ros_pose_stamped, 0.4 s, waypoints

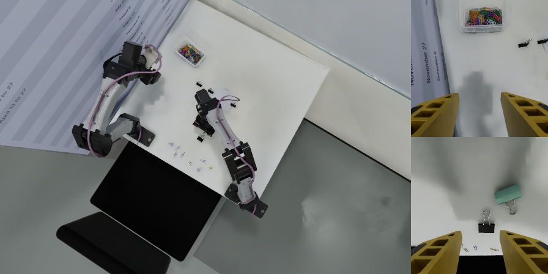R 172 29 52, -28 4 -96, -4 -100 -2, 45. L 252 334 188, 48 -7 -87, -14 -99 0, 49. Camera 16 -75 1213, 11 7 -99, 53 -85 0
right_pose: {position: {x: 0.1716, y: 0.0289, z: 0.0517}, orientation: {x: -0.990, y: 0.019, z: 0.142, w: 0.015}}
right_gripper: {position: 0.0448}
left_pose: {position: {x: 0.2524, y: 0.3339, z: 0.1878}, orientation: {x: 0.965, y: -0.069, z: 0.252, w: 0.019}}
left_gripper: {position: 0.0493}

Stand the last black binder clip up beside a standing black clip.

right_pose: {position: {x: 0.1547, y: 0.0234, z: 0.0553}, orientation: {x: -0.978, y: 0.024, z: 0.208, w: -0.002}}
right_gripper: {position: 0.0440}
left_pose: {position: {x: 0.2524, y: 0.3338, z: 0.1878}, orientation: {x: 0.965, y: -0.069, z: 0.252, w: 0.020}}
left_gripper: {position: 0.0498}
